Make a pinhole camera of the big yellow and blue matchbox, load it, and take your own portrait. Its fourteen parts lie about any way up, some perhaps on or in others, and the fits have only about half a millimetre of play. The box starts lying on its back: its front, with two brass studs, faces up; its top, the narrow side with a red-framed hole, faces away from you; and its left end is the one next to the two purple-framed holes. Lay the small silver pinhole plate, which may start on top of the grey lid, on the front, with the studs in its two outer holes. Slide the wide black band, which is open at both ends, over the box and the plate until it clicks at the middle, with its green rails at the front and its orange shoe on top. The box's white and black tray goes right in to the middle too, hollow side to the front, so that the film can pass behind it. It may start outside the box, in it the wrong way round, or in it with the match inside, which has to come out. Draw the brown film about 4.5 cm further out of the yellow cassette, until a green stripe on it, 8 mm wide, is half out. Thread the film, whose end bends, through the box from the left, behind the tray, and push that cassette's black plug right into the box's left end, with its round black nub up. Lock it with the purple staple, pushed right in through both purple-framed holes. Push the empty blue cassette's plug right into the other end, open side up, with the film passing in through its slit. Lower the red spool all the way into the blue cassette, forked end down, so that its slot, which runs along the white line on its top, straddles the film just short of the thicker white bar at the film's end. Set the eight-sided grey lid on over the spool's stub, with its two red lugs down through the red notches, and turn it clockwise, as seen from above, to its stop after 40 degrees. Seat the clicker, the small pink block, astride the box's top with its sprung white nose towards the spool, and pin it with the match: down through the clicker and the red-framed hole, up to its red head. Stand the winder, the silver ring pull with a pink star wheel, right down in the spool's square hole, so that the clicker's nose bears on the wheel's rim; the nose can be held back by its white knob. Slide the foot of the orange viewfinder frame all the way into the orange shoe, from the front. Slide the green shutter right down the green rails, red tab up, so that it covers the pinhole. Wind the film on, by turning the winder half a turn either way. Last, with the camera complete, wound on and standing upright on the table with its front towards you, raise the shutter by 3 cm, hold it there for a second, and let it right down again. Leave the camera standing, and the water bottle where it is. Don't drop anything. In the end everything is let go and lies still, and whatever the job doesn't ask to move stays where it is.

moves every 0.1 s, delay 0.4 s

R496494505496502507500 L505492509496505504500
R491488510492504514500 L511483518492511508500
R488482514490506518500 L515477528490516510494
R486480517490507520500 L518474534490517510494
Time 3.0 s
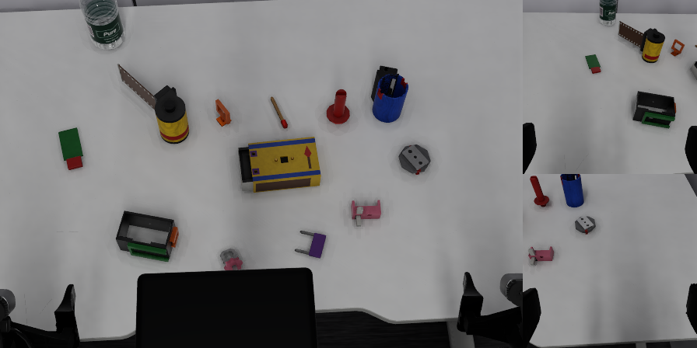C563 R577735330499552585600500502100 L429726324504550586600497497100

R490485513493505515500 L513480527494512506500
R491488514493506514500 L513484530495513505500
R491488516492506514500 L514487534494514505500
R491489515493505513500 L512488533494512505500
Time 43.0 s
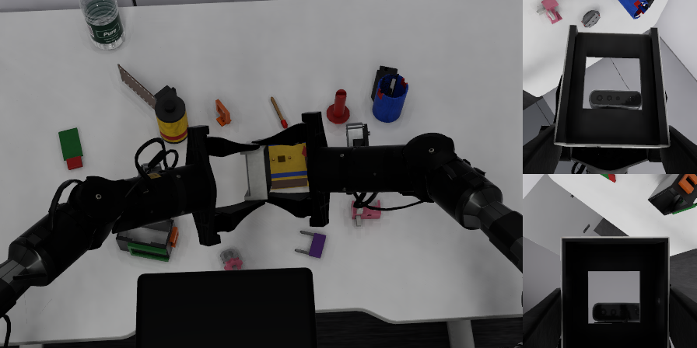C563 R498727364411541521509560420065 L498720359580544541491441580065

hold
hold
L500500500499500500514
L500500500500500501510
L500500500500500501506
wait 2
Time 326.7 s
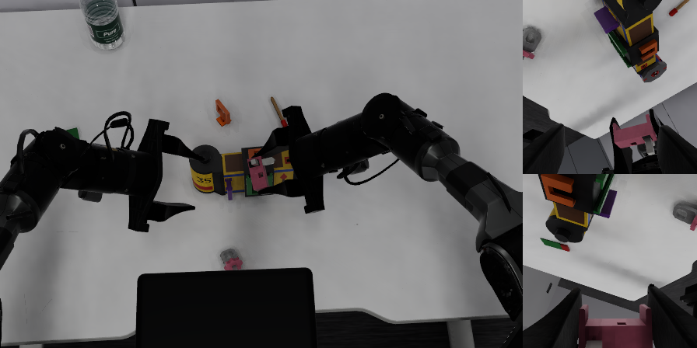C563 R499745371430571506521529407043 L478739365569569521517456588060

R500505501 L512497499495495494500
R500504501 L512497499495495494500
R500503500 L513497499495495493500
L513497499495495493500
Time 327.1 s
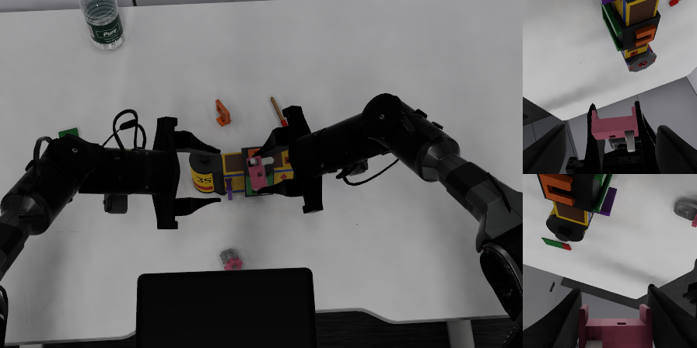C563 R499745371430571506520528406043 L484738367575562525498464593059

L513497499495495493500
L511497499495496494500
L508498498496497496500
L506498498498499498500
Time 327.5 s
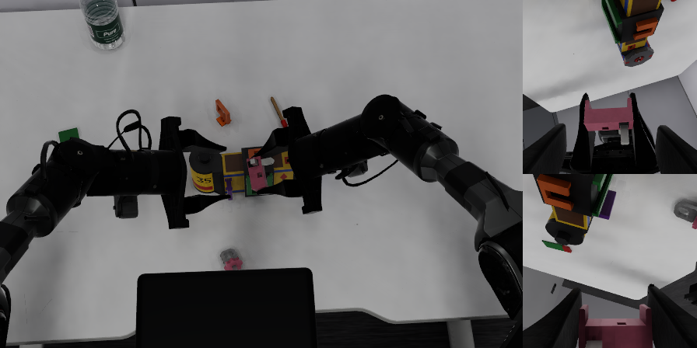C563 R499746371430571506519527406043 L488737368577558528489469594059

L505498496
L504498497
L504498497
L504498497
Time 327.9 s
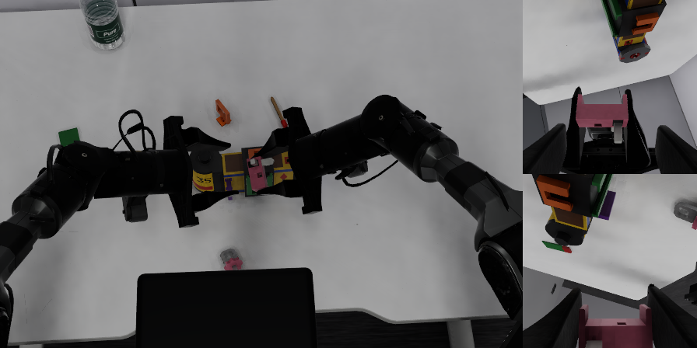C563 R499746371430571506519527406043 L489737369577556530483472595059

L504498497
L503498498
L501499499
hold
hold
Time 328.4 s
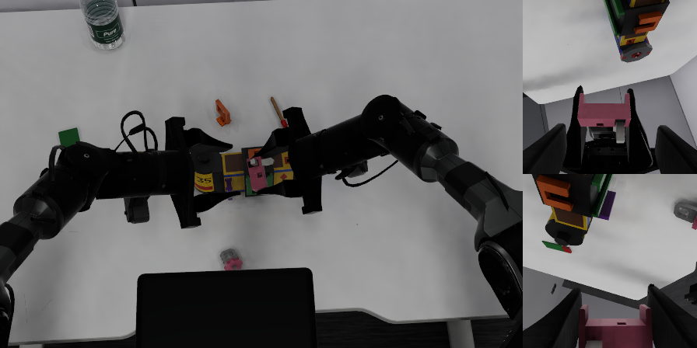C563 R499746371430571506519527406043 L490737368577556530484472595059

L507504500499500499500
L512508501
L512509502499500499500
L510509504
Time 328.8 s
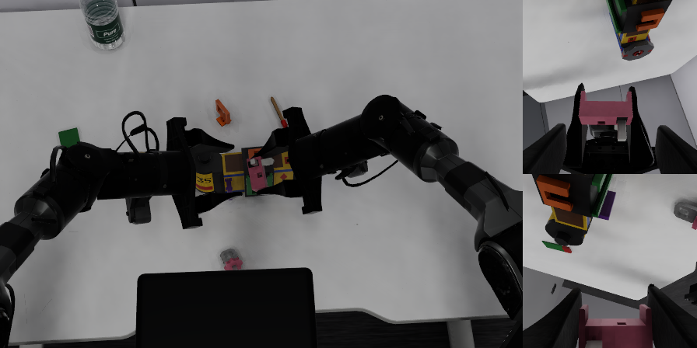C563 R499746371430571506519527406043 L490737368578556530483473595059

L509507505
L508506505
L506503505
L505502506
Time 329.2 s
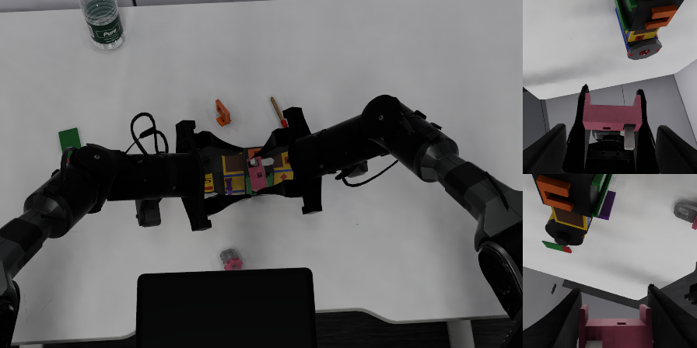C563 R499746371430571506519527406043 L494739368579555528483475595059

L506502506
L507502506
L507502506
L504500505
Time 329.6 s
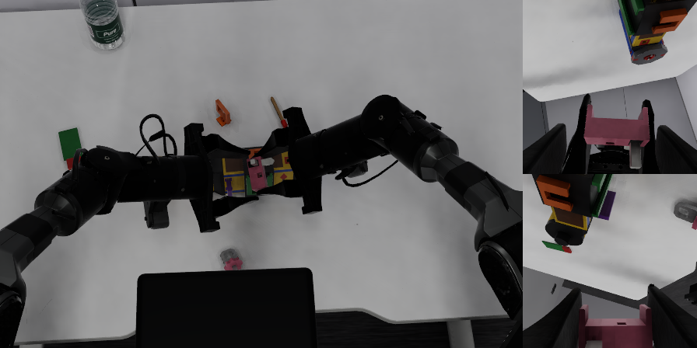C563 R499746371430571506519527406043 L496742369579555528483476596059

L502499505
L501498504
L501498504
L501498503
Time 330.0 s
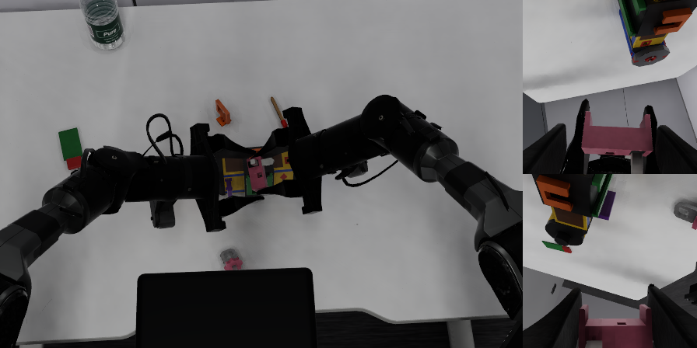C563 R499746371430571506519527406043 L498743369579555528483476596059

L501498504
L500498503
L500499502
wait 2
L500500500500500499474
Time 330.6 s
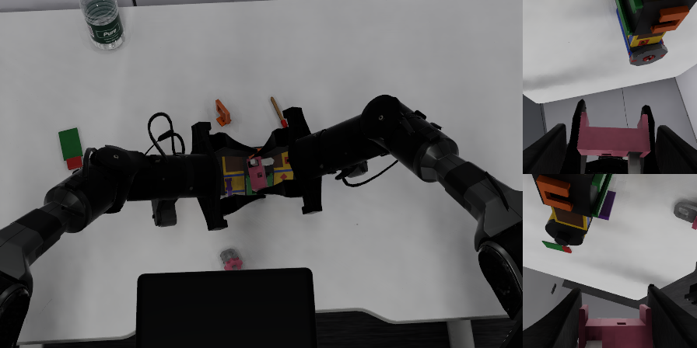C563 R499746371430571506519527406043 L498743370578555528483475595059

L500500500500500499474
L500500500500500500486
L500500500500500500489
L499500500500500500489
